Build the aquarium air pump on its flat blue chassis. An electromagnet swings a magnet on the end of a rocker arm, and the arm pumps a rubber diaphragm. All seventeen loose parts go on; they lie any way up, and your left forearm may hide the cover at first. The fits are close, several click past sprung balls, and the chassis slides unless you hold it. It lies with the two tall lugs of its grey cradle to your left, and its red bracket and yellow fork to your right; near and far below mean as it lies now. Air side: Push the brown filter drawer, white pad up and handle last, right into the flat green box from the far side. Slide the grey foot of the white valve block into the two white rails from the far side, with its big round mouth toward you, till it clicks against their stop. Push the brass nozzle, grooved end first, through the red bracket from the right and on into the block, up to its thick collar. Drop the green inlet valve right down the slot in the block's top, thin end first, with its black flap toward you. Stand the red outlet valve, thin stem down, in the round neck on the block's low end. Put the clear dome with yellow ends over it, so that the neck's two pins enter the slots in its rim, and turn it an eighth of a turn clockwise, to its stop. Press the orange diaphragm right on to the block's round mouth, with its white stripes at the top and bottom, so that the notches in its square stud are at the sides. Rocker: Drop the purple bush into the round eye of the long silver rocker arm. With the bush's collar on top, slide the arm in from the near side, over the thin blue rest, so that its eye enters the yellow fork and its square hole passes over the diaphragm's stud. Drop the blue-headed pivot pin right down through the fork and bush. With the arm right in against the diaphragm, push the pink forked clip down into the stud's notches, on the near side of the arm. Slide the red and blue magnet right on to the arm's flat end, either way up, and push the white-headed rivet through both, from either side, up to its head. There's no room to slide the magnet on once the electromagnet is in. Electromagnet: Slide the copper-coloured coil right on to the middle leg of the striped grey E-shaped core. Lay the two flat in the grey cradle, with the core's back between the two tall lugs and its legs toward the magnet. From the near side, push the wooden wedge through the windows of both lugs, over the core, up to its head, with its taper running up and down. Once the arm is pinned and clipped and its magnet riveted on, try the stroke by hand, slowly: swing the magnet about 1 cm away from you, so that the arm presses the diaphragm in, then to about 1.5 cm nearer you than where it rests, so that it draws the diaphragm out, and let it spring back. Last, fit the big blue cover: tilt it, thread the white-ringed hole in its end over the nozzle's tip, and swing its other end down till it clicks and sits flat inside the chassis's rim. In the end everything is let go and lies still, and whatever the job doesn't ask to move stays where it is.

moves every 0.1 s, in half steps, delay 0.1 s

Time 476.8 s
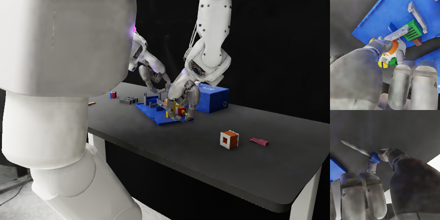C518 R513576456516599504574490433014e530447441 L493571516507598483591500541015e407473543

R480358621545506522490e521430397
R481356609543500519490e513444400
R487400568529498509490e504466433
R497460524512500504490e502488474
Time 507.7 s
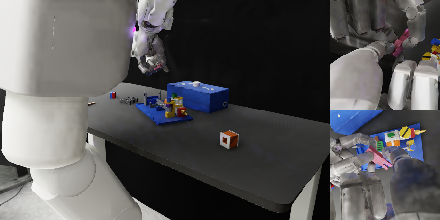C518 R494544511555575536576472442027e519433447 L496543514528497404541591509008e398481543

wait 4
R496492498
R491484494
R487480492
R486480490
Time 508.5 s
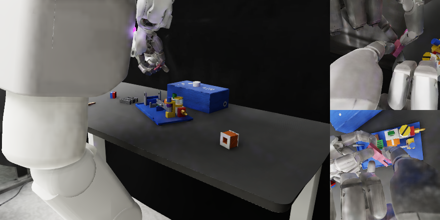C518 R492541510555575536577472442027e519432446 L496543514528497404541591509008e398481543

R488480489
R489480491
R492486496
R491486494
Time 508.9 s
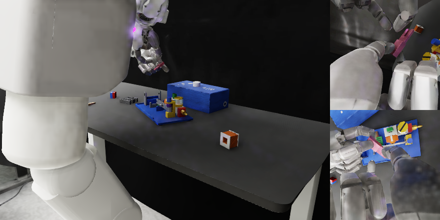C518 R489537508555575536577472442027e518429444 L496543514528497404541591509008e398481543

R488480489
R490482492
R496492498
hold
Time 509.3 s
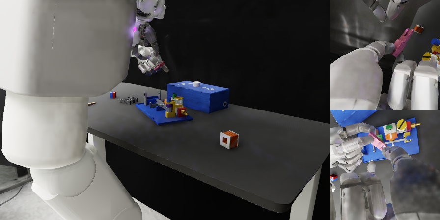C518 R487534507555575536577472442027e518427442 L496543514528497404541591509008e398481543

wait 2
R508504494496504508500e511504492
R526516482490514527500e544520465
R544526465484524550500e573540434
R550530450484530565500e585556409
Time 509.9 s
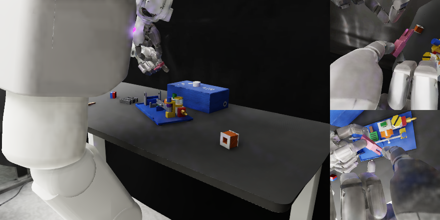C518 R491536504545585528576481438027e524430436 L496543514528497404541591509008e398481543

R549526448490530566500e576562400
R540520452496526557500e554556410
R526512467500516534500e529536440
R511506488501506512500e511514478
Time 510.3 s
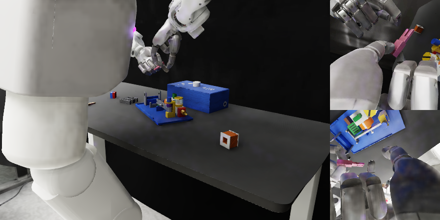C518 R500541494508598517565508424027e538441419 L496543514528497404541591509008e398481543

hold
hold
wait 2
L501504502504500499495e500498500
L505512507517498493495e497492502
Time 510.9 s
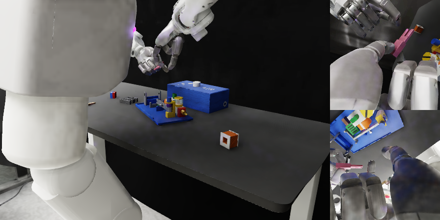C518 R500542493505598517564510423027e539442416 L496543514527498404541591510008e398481543

L510514510535496483495e492484503
L512510514545496473495e487478506
L512498514552500463495e486474505
L510484508554506455495e485472506
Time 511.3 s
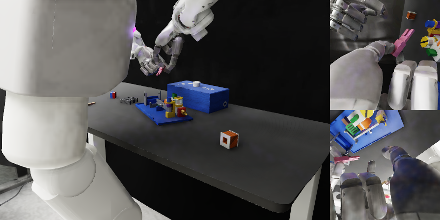C518 R501542493505598517564510423027e539442416 L498546516531525408557572539008e396477544

L508470497549510451495e486474505
L501466487542514456495e488478504
L497468485532514463495e490482502
L498478490518510477495e494490502
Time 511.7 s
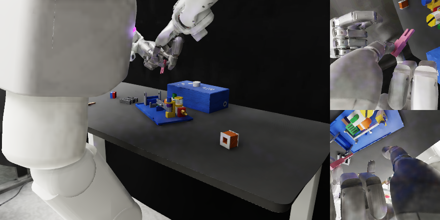C518 R501542493505598517564510423027e539442416 L498539514534542416580533550008e394473545

L499490496506504491495e497496500
L502496499
hold
hold
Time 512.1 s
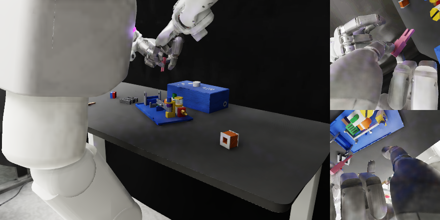C518 R501542493505598517564510423027e539442416 L498538514534543417582529549008e394472545

hold
L500512497504500499495e504504499
L499550491518504497495e518516497
L497588482530508491495e531530495
L495600469534512486495e538540491
L490594458533514484495e538542488
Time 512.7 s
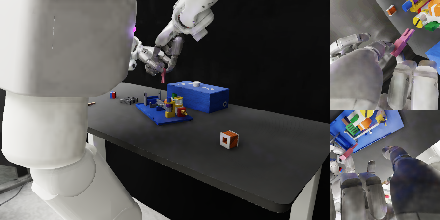C518 R501542493505598517564510423027e539442416 L498552511534555424585516550008e398476544

L489574456527514483495e531536488
L493544469516512489495e519524492
L497516485505506497495e508510497
L499502496
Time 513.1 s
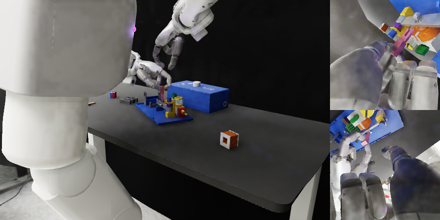C518 R501542493505598517564510423027e539442416 L496565504533564431590499543008e403483542

hold
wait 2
L500504500501498502495
L500508500
L500506500
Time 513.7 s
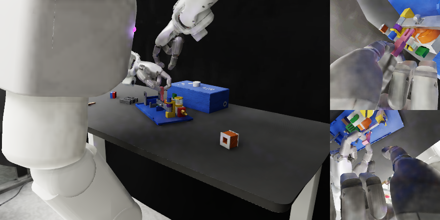C518 R501542493505598517564510423027e539442416 L496565504533565432590500543008e404483542

L500506500500498503495
L500508500
L498506501
L498506501
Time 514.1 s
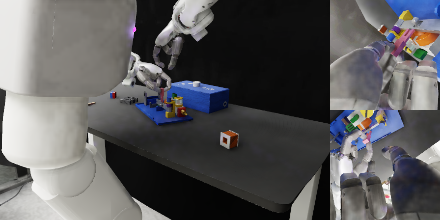C518 R501542493505598517564510423027e539442416 L496567504533565432590501544008e404484542

L500506500501500502495
L500506500
L501504502
L500506500
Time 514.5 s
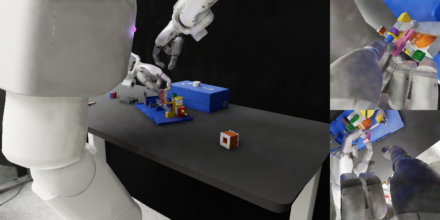C518 R501542493505598517564510423027e539442416 L496568504533566432590501544008e405484542

L500508500
L500506500
hold
hold
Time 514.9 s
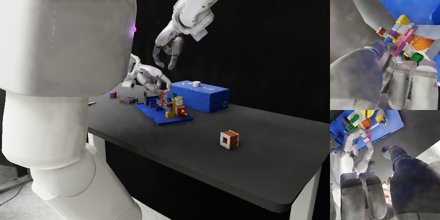C518 R501542493505598517564510423027e539442416 L496569504532566432590501544008e405485541

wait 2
L500502500
L500506500
L502506499
L502506499
L500508500501498502495
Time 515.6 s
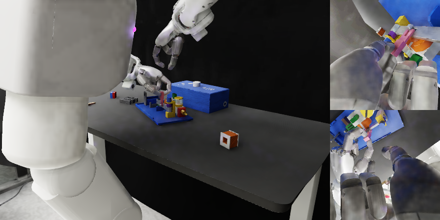C518 R501542493505598517564510423027e539442416 L496570504532566432590501544008e405485541

L500506500
L500506500
L498508501
L500508500
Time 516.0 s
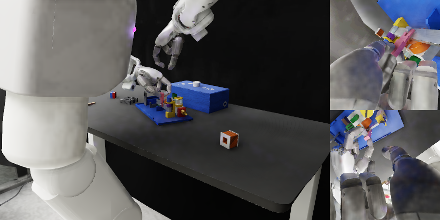C518 R501542493505598517564510423027e539442416 L496571504533566433589502545008e406486541

L500508500
L500506500
L500506500
hold
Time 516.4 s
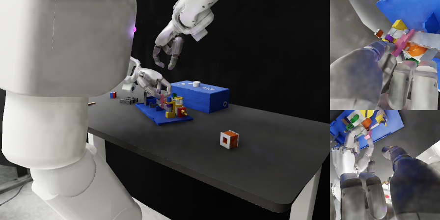C518 R501542493505598517564510423027e539442416 L496573504533566433589502545008e406487541

hold
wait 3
L500500500500500500516
L500500500500500500516
L500500500500500500510
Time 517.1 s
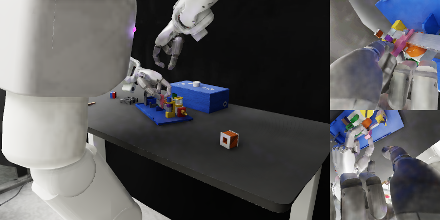C518 R501542493505598517564510423027e539442416 L496573504533566433589502545013e406487540

hold
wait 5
L498494501
L498488504
L495482511
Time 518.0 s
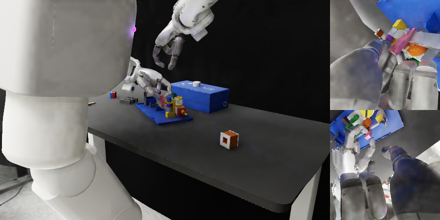C518 R501542493505598517564510423027e539442416 L496572504533566432589502545019e406487541

L494476512
L495476513
L496480512
L495478511500500500519
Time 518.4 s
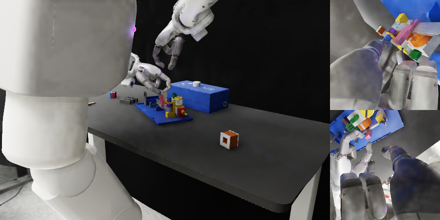C518 R501542493505598517564510423027e539442416 L495567506533566432589502545019e403483542

L495476511500500500519
L497480510501500502509
L497490507
L500498503
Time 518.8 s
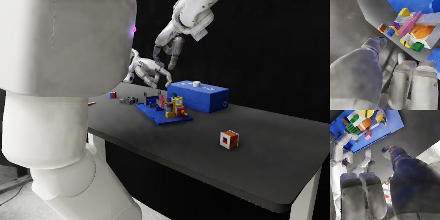C518 R501542493505598517564510423027e539442416 L494563508532566433589502545037e401480543

hold
hold
L501500502500498500500e500498500
L507496507498492504500e503492500
L516490516495484506500e508484501
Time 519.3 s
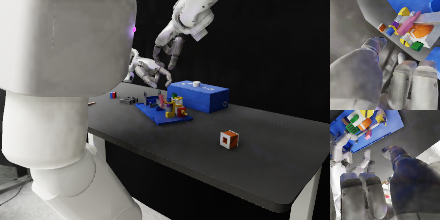C518 R501542493505598517564510423027e539442416 L495562509533566433588503547037e402478544

L519488523494476509500e511476502
L520486532494470512500e514468502
L518488539494466516500e518462502
L512490545495462521500e520456501
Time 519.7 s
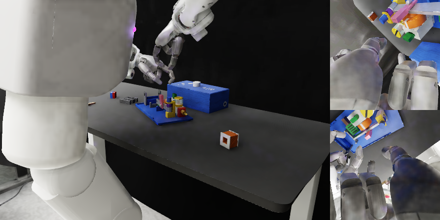C518 R501542493505598517564510423028e539442416 L498560515541566437577513563037e404473544

L502494552492456523500e519452499
L490498556492454527500e518450497
L477502558495452531500e517448496
L464504560495450531500e514446492
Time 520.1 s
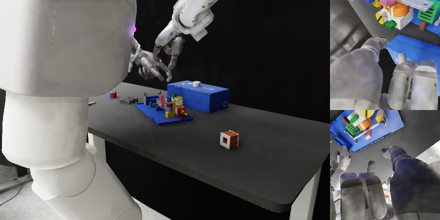C518 R501542493505598517564510423028e539442416 L497560526547572448546530583037e408463543

L450504557496452532500e513446491
L442504553497452534500e510448490
L436502548497454531500e509452489
L433498540498458528500e506454488
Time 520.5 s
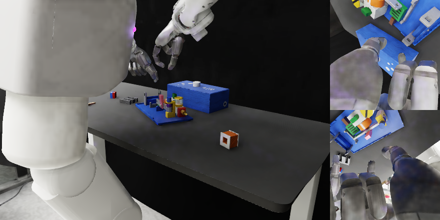C518 R501542493505598517564510423028e539442416 L485562538544582463503540592037e410452541

L437496532497464524500e504460488
L446494524498470521500e502468489
L457494515499478516500e501478492
L475496510500486507500e499486496
